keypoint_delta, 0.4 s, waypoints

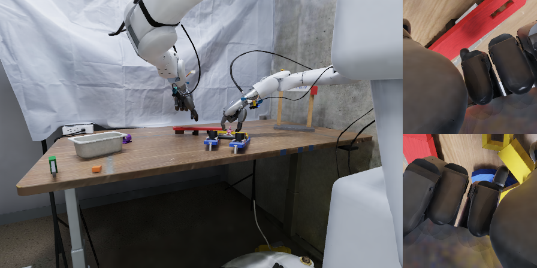R 146 195 1014, 4 99 15, 94 1 -34, 31, tips -70 -145 220, -69 -184 220, -31 -144 124, -10 -148 122, 4 -150 111. L -45 131 1018, 14 99 5, -30 0 95, 66, tips -61 124 229, -59 203 230, -23 143 133, -3 147 129, 11 154 117. Camera 228, 0 20 98, 100 0 0

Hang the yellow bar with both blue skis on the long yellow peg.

R499502500531500489472499511t504493498i503508498 L500500499499501506502501497t500501500i500499500m500500500
